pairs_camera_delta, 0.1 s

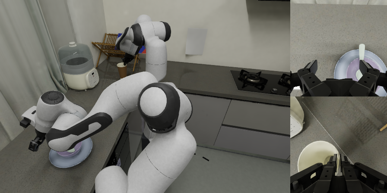R -175 -298 1459, -37 53 77, 76 -31 58, 7. L -480 211 758, -49 64 60, 23 -57 79, 85. Camera 816, 0 -81 -58

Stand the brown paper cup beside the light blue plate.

R: position x=-101 y=+63 z=-86 rotation rx=-1.3 ry=-15.1 rz=-11.7 grip=-7 | L: grip=+1
